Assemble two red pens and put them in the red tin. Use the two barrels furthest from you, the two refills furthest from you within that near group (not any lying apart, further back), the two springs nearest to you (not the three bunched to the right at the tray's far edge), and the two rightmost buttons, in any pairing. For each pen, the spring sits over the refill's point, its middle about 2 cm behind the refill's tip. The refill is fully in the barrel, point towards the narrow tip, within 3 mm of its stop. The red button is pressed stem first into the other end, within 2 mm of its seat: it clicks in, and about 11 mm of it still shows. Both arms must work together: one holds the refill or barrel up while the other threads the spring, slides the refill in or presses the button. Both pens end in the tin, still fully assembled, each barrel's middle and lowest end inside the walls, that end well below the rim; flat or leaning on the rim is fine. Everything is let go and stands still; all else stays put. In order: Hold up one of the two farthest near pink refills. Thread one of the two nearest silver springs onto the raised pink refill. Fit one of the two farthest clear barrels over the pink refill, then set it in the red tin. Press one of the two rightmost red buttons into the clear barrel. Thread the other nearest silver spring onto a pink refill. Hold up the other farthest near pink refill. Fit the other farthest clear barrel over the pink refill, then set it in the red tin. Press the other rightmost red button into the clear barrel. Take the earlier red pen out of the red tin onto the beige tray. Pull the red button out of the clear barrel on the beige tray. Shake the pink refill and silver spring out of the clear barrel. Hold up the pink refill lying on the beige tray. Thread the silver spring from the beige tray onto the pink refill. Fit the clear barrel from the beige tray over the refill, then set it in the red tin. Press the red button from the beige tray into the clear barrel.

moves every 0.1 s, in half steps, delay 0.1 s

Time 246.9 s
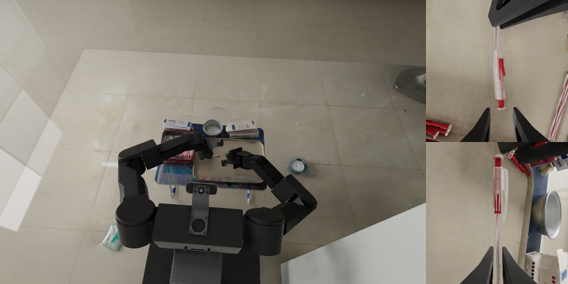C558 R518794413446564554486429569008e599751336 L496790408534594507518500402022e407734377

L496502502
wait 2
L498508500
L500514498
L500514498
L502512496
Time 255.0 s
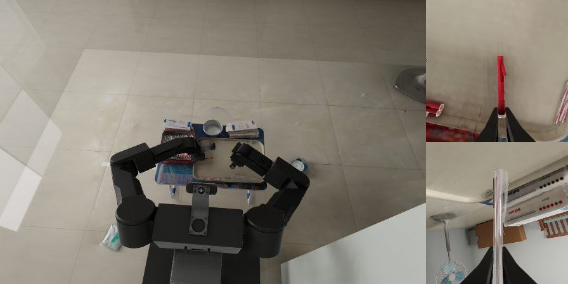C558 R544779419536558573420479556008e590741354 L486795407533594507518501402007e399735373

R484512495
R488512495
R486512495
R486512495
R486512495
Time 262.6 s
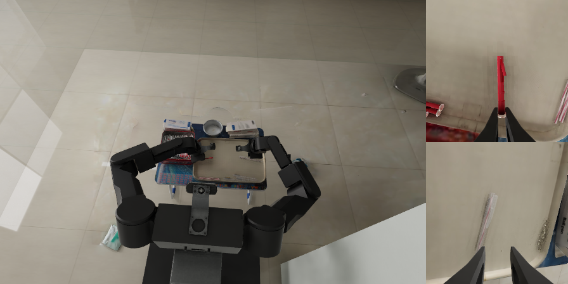C558 R549791414478595524499475597024e601741343 L486795406533594507518501402007e399735373

R524524504478520530500
R524524504478520530500
R518522505480520531500
R514522507480520529500e499492510
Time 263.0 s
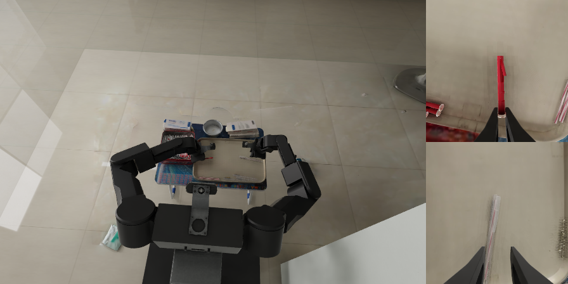C558 R552795414460591514514490599024e601741343 L486795406533594507518501402007e399735373

R506524506485512519500e497492512
R514528503492506503500
R507514508
R499510508498502504500
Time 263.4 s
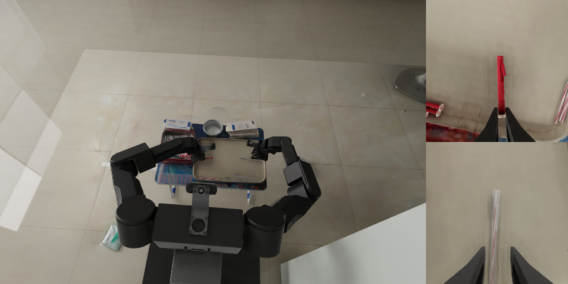C558 R554799414453588511520498598024e601741343 L486795406533594507518501402007e399735373

R498514506
R496516506
R486510507e495494510
R482506505e495494510
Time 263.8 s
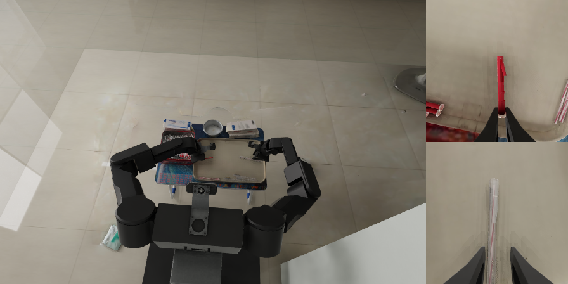C558 R555802414452587511520499598024e601740343 L486795406533594507518501402007e399735373

R492502505
R495496508
R495494508
R495496508
R494496506
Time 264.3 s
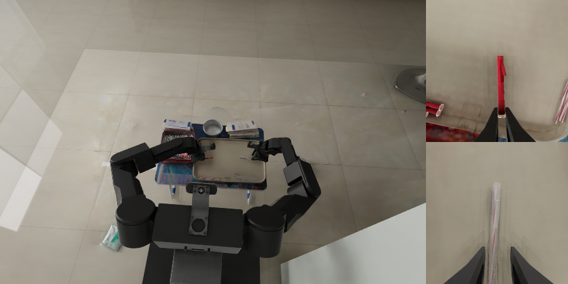C558 R555802414453587510520499598024e601740344 L486795406533594507518501402007e399735373

R492498505
R492498503
R494498502
hold
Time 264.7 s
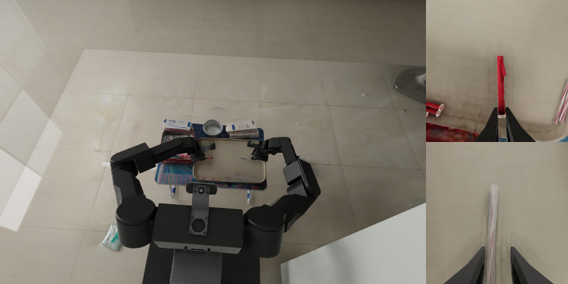C558 R554802414452587510520499598024e600740345 L486795406533594507518501402007e399735373

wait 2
R494508494
R489514489
R485520483
R487522483
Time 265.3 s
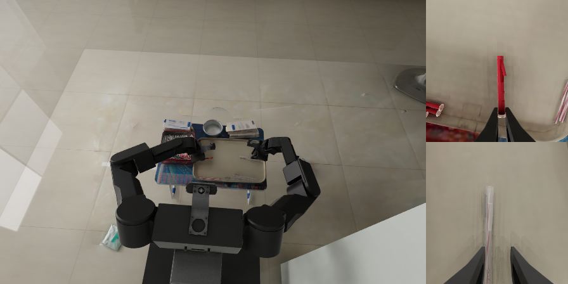C558 R553802415452587512522498598024e600740345 L486795406533594507518501402007e399735373

R489528481
R493530484
R497526486
R499526486
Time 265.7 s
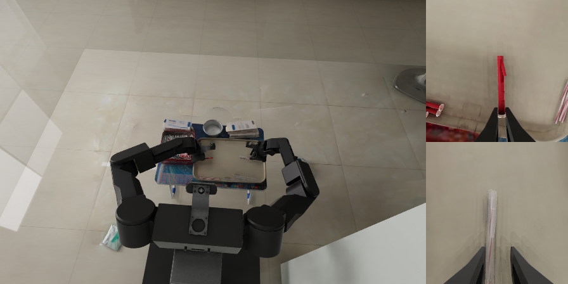C558 R551804415451586512520498598024e599741345 L486795406533594507518501402007e399735373

R503526484
R503526484e504500498
R501524484e504498498
R509520483
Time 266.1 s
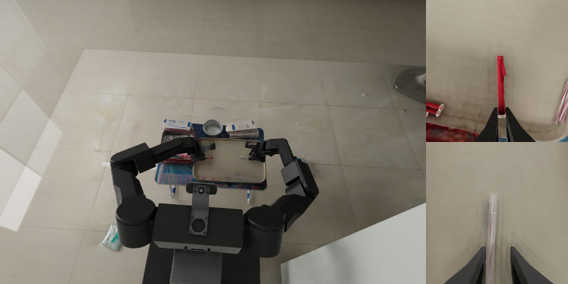C558 R550806414451587511520499598024e599741345 L486795406533594507518501402007e399735373

R511512489498502498495
R511512489498502498495
R509510491498502500490
R509508491498500500490
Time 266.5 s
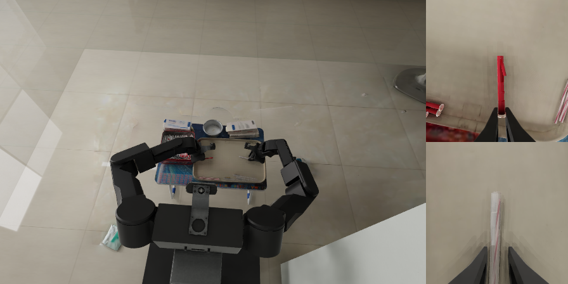C558 R550806414451586512520498598017e599741345 L486795406533594507518501402007e399735373

R511508491498500498492
R512508493498502498494
R510506493498502498495
R510506493498500498495
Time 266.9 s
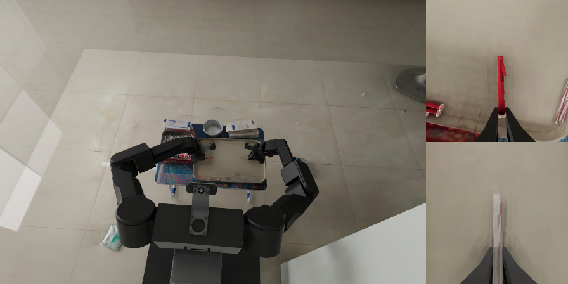C558 R550806414450586511520499598008e599741345 L486795406533594507518501402007e399735373

R508506493498500498495
R504506496500500498495
R500506496500500500505
R500506496
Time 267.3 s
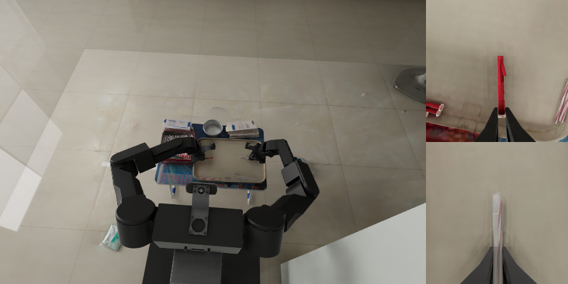C558 R551806414450586512521499598008e599741345 L486795406533594507518501402007e399735373

R500506496
R500506496
R500506496
R500506496
R500504496
R500504496
R500504496
R500504496
R500504496
R500506496
R500504496
R500486496
R500468496
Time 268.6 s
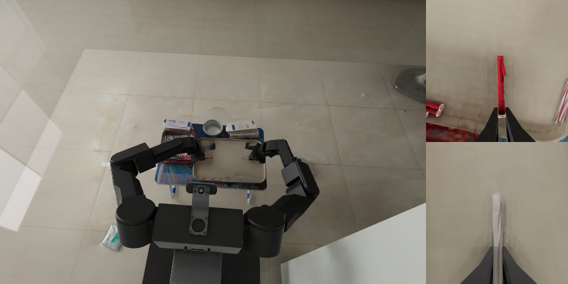C558 R551806414452587511521499598008e600741344 L486795406533594507518501402007e399735373

R492456503512494501500
R485446515528488502500
R471440516536482504500 L514500501
R465436518538480505500 L526500504
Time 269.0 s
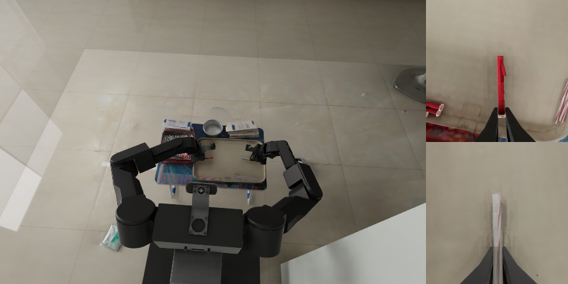C558 R552803412453586517514488598008e603741341 L486795406533594507518501402007e400735373

R459438519540480505500 L538500505
R459444519540482505500 L543500507
R455452513538480505500 L539498509
R455458513538480504500 L535498514
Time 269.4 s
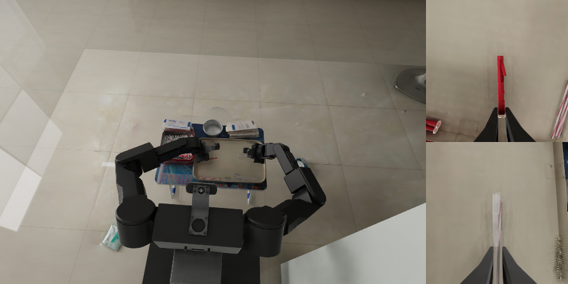C558 R546798415449580533503464593008e605742337 L493795407534594506518500402007e405736375

R449462513536480506500 L523496511
R449468511536480506500 L509496507
R448476507534480504500 L500498506
R448478505532480502500 L498498506
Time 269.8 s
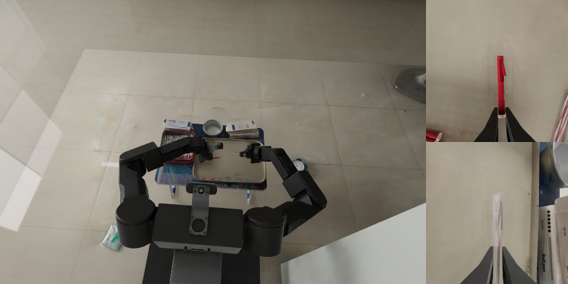C558 R539795417444569546494441581008e605743334 L496795407535594506517500402007e408736376

R462478506520486503500 L498498506
R464478502514490505500 L500498506
R462478506518492505500 L500500506
R458480499514490505500
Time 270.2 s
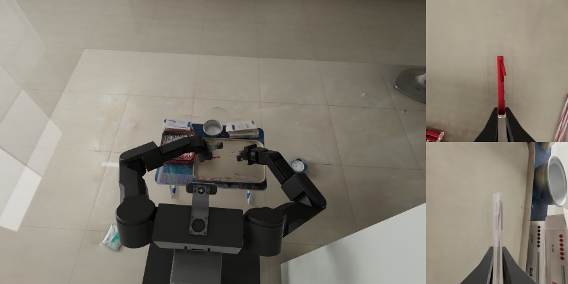C558 R536795418442564551489432572008e605745333 L495795408534594506518500402007e408736376

R466480500508492503500
R468476504506494504500
R466476504506496506500
R462478500504496506500
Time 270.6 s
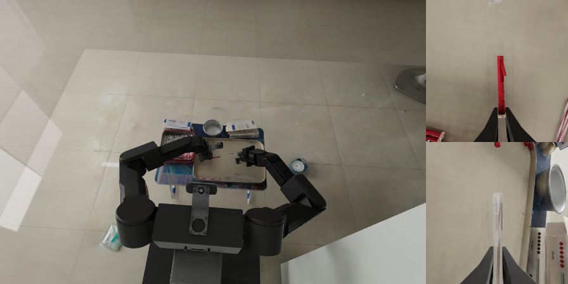C558 R534796417441563551487430571008e605746333 L496795408534594506518500402007e408736376

R460482499504494506500
R456476501505494508500
R462476502504494506500
R466474506504494506500
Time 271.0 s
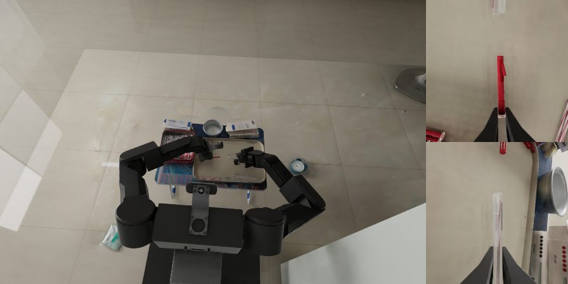C558 R532797415441563551487431571008e605746332 L496795408534594506518500402007e408736376

R470474508504496506500
R470474508504496506500
R468474508505496508500
R468472508505496508500
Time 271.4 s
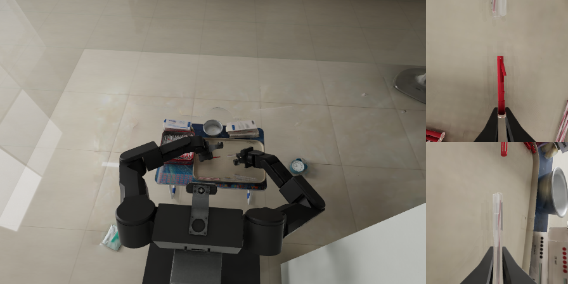C558 R531797415441563551487430571008e604747332 L496795408534594506518500402007e408736376

R478478507504496504500
R491482509
R496488506
R499490508
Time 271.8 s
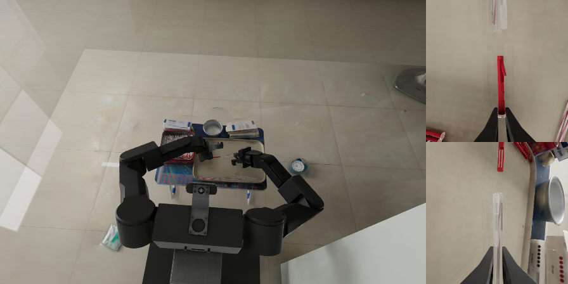C558 R529796415440562550487430570008e604747333 L496795408534594506518500402007e408736376

R496490506
R498494504
R498496502
hold
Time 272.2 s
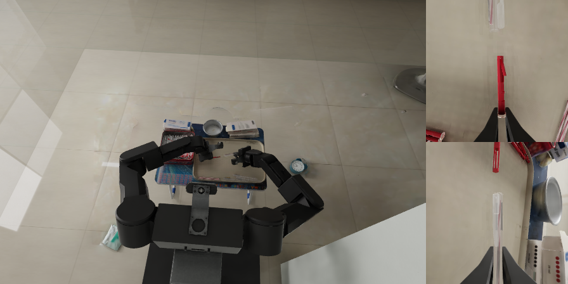C558 R528795416439561551487429569008e603747333 L496795408534594506518500402007e408736376

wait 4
R494494498 L500502500502500494500
R490490499 L500504500501500490500
R488488499 L492508497499500492500
R490494497 L490510497
R494502496 L484510497
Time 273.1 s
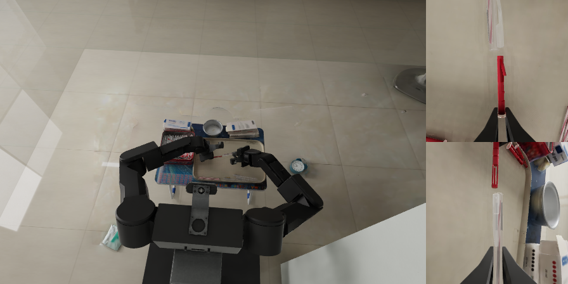C558 R526793415439561550486429569008e603747334 L498794408539592507516501401007e408736376

R494506494 L484508499
R495508492 L484508499
R495510490 L484508499
R495512488 L490506499
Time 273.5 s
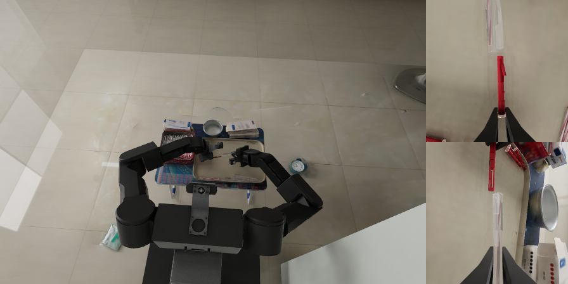C558 R525793415439561551486429569008e603747334 L496795408538592507517501401007e407736376

R495512490 L498502498
R497510492
R499512492
R501510492
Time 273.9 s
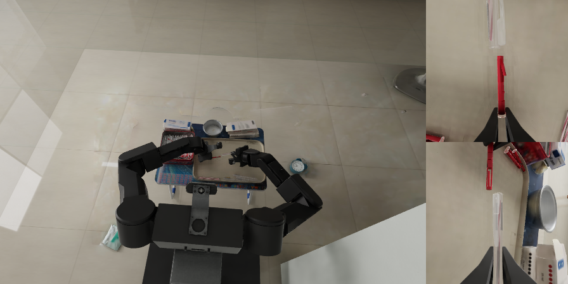C558 R524792415439561551486428568008e603748334 L496796408538592507517500402007e407737375

R501510492
R499512492
R502510494
R502506496
R502504500
hold
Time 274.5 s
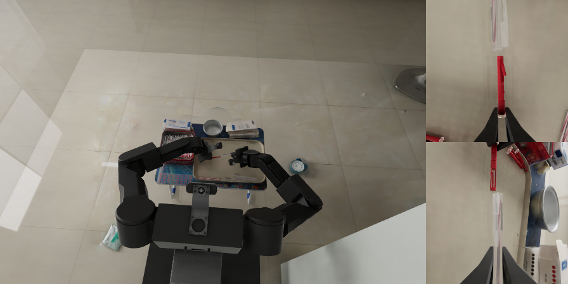C558 R524794414439561551486429569008e603748334 L496796408538592507517500402007e407737375

hold
hold
R500504500
R498506498
R496506498
R496504498
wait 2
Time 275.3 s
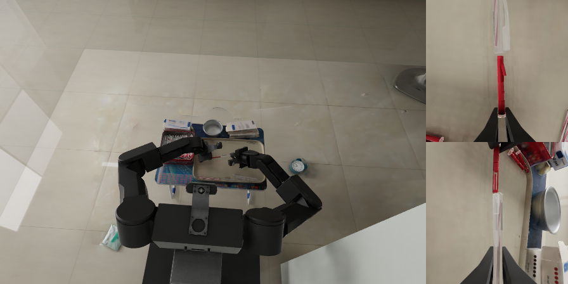C558 R524794414439561551487429569008e602748334 L496796408538592507517500402007e407737375

hold
hold
R498502500
hold
R498504500
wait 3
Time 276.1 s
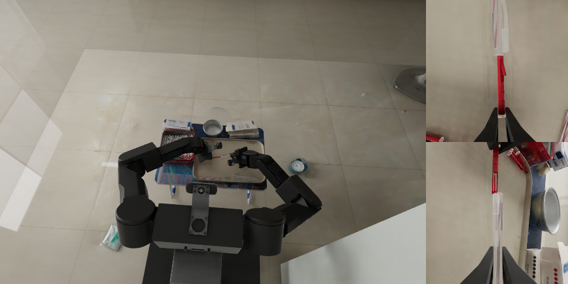C558 R523794414439560551487429569008e602749334 L496796408538592507517500402007e407737375

hold
hold
R502504500
R502504500
R502506500
R502504500
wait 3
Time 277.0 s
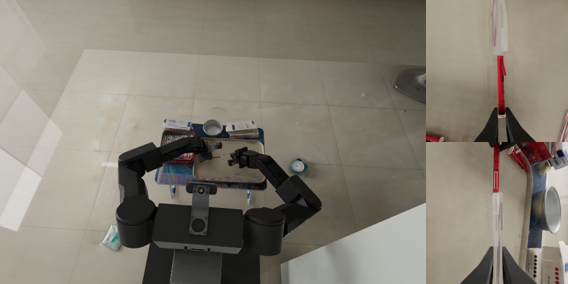C558 R524795414439561551487429569008e602749334 L496796408538592507517500402007e407737375

hold
hold
hold
hold
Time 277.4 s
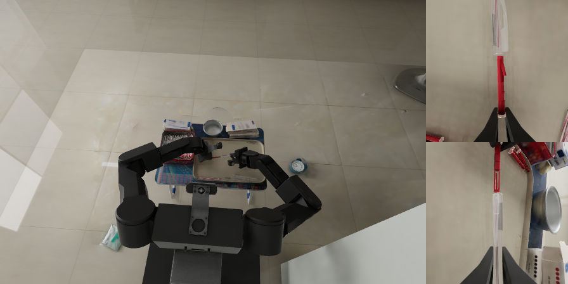C558 R524795414439561551487429569008e602749333 L496796408538592507517500402007e407737375

hold
R498502498
R498502496
R494502494
R490498497
R484496497
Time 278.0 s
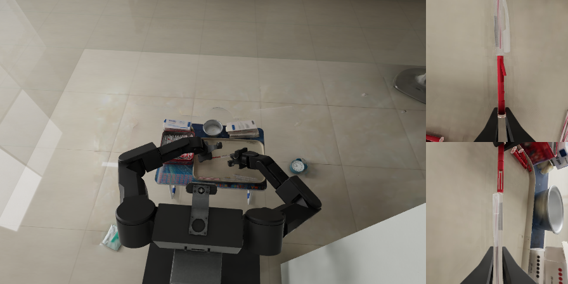C558 R524796413439561551487429569008e602749333 L496796408538592507517500402007e407737375

R480494495
R478494493
R480494493
R482492493
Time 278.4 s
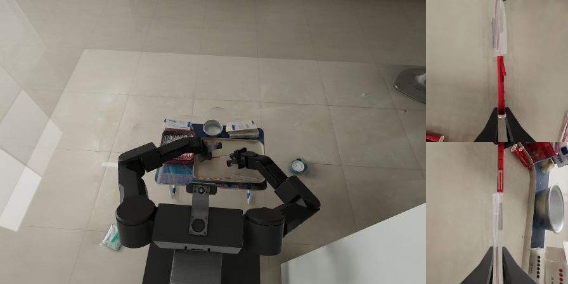C558 R523796414441562552487429569008e601750334 L496796408538592507517500402007e406737375

R482492493
R482492493
R484492493
R482492493
R484492493
R484492493
R486492493
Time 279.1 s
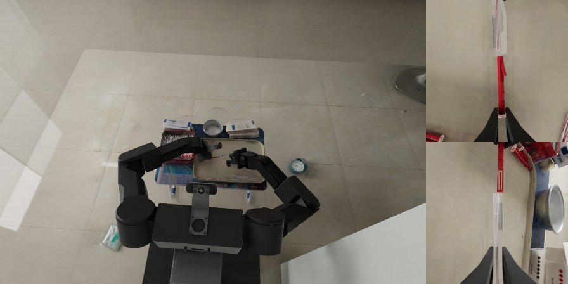C558 R522796414441561552487429569008e601750334 L495796408538592507518500402007e406737375

R488494495
R490496495
R490496497
R516506505
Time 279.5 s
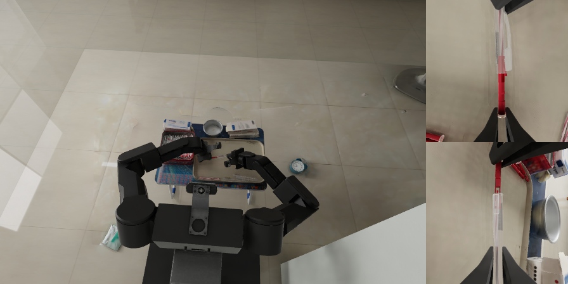C558 R518794412437559550487428568008e600751334 L495796408539592507517500401007e406737375

R525506508498506498500
R525506508500506498500
R518506507
R518508505
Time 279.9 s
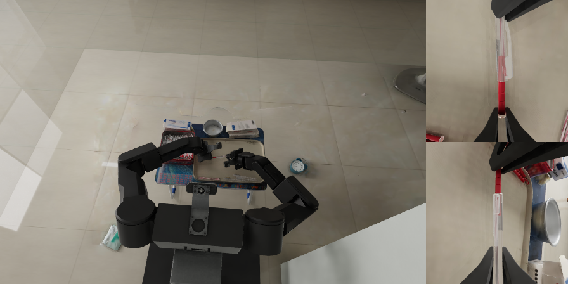C558 R518795412437559550487428568008e600751334 L495796408539592507517500401007e406737375

R516506503
R514506503
R508504501
R504504502
